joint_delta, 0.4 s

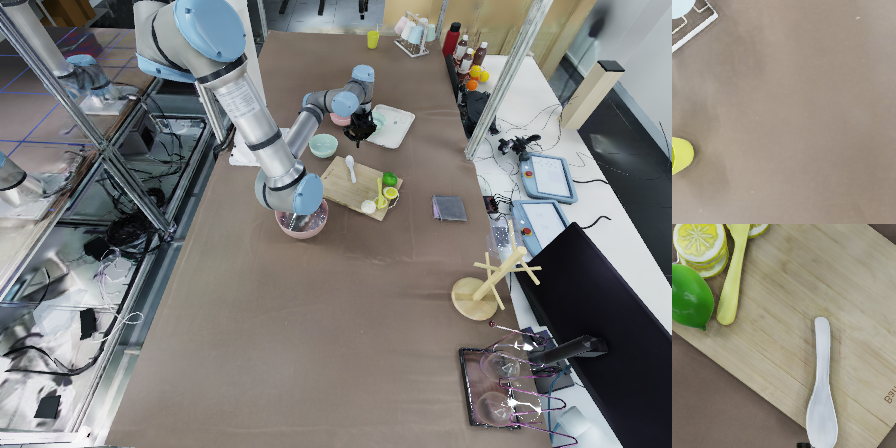R joints 36 -50 100 -101 113 141, 452 -120 142, 0 0 -100, -98 -21 0, 0. L joints -92 -84 -104 -90 -134 7, 469 805 271, 11 4 -99, -20 -98 -6, 88. Camera 408 -1129 1009, -2 57 -82, 100 5 1

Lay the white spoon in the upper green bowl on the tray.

R466444481585478519500
